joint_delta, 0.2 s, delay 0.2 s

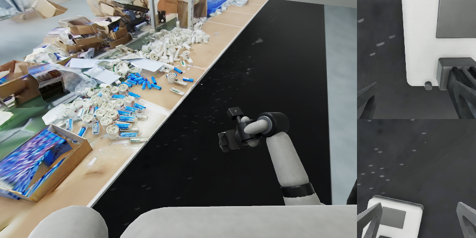R joints 11 16 -6 -132 31 89 19, 467 -150 147, 42 10 -90, 21 -98 -1, 89. L joints 51 17 -1 -95 1 42 1, 77 185 -210, 0 0 -100, 0 -100 0, 89. Torso joints 700. Base. Camera 64 62 694, 70 -1 -72, -1 -100 0

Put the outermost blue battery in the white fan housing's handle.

L500500500500500500500499 B512492509
